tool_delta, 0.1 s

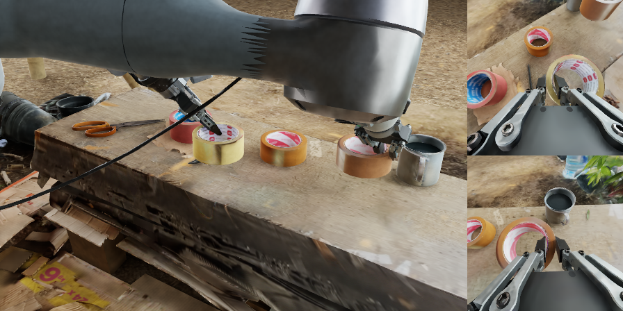R 289 463 843, 35 77 53, 84 -1 -55, 19. L -34 458 943, 61 77 18, 30 -1 -96, 16. Camera 561, 0 48 88, 100 0 0

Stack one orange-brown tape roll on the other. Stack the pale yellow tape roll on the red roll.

R509464506501501500481 L502464497501500500484
